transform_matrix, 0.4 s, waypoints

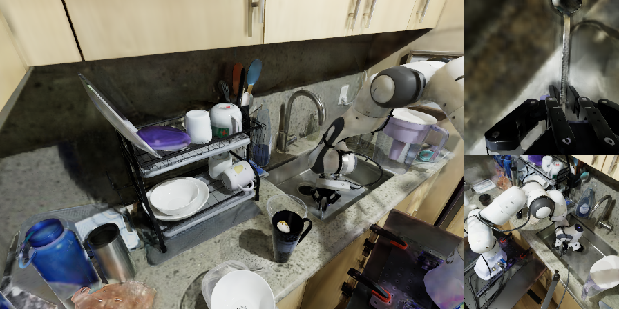R 432 -281 14, -9 19 -98, 90 44 0, 23. Camera 214 589 803, 58 -63 -52, -75 -67 -2
matrix: -0.425 0.900 -0.094 0.432 0.880 0.436 0.189 -0.281 0.211 -0.002 -0.978 0.014; gripper: 0.023

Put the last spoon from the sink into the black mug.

matrix: -0.424 0.901 -0.090 0.435 0.881 0.434 0.190 -0.282 0.210 0.001 -0.978 0.012; gripper: 0.000
